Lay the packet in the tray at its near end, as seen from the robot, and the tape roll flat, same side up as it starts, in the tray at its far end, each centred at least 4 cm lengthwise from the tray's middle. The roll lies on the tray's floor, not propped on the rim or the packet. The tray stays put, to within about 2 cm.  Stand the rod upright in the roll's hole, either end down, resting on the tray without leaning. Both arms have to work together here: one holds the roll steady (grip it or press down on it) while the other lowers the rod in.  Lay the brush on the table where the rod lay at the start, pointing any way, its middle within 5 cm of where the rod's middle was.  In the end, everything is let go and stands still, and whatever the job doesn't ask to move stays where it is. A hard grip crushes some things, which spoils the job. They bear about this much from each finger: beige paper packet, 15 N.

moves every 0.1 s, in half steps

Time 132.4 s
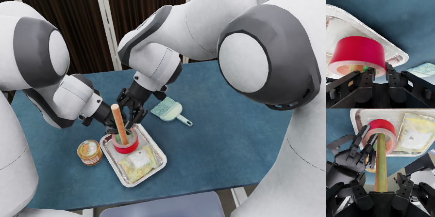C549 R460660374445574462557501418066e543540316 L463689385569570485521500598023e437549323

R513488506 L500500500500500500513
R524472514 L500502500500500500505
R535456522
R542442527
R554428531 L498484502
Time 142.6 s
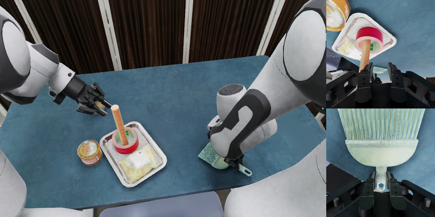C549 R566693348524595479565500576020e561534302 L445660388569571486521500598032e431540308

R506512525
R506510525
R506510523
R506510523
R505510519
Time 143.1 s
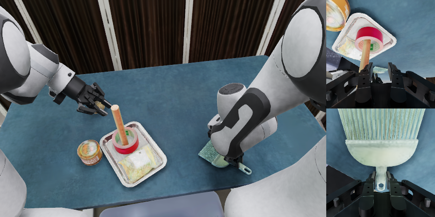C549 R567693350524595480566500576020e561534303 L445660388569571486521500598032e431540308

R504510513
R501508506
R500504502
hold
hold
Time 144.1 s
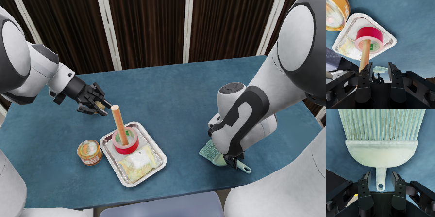C549 R567694351523595480565500576050e561535306 L445660388569571485521500598032e431540308

R500470498500500500512
R500444502
R500410514
R496380524
R492358539
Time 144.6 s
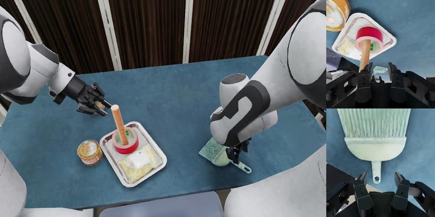C549 R569686354525595479566500575056e561533298 L445660388569571485521500598032e431540308

R489348547
R485362542
R485380534499498506500
R481424515497498508500
R480460499497498508500
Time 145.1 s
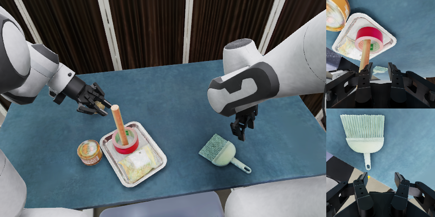C549 R571664364527595482566496575056e562532281 L445660388569571485521500598032e431540308

R478484488494498509500
R478494484494500509500
R478494484494500509500
R478494484494500509500
R482492487497498508500
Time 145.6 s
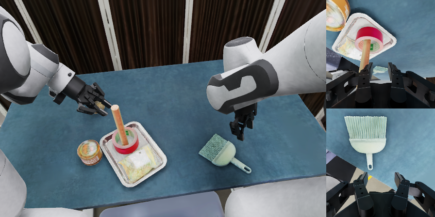C549 R569664363525595480566499575056e562532281 L445660388569571485521500598032e431540308

R487492492
R495492495
R498492498
R500496498
hold
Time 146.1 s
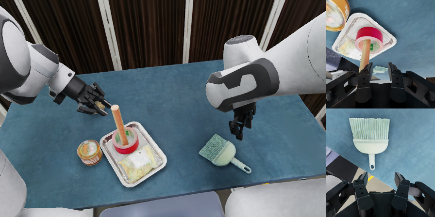C549 R568662363523595480565500576056e562532279 L445660388569571485521500598032e431540308

R501502496
R501504496
R501504496
R501504496
hold
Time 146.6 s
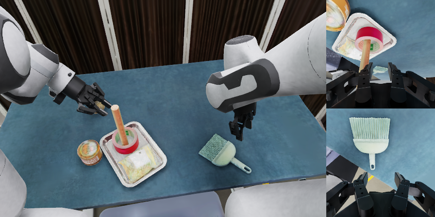C549 R568663362523595480565500576056e562532279 L445660388569571485521500598032e431540308

hold
hold
hold
hold
hold
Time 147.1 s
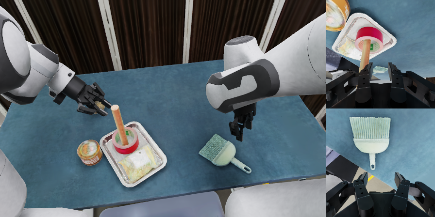C549 R568663362523595480565501576056e562532279 L445660388569571485521500598032e431540308

hold
hold
hold
hold
hold
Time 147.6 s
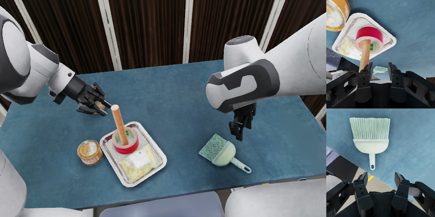C549 R568663362523595480565500576056e562532279 L445660388569571485521500598032e431540308

hold
hold
hold
hold
hold
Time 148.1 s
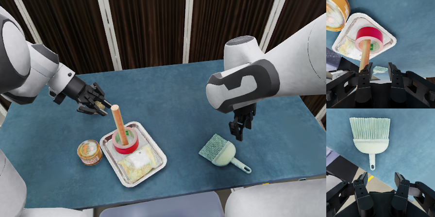C549 R568663362523595480565500576056e562532279 L445660388569571485521500598032e431540308

done
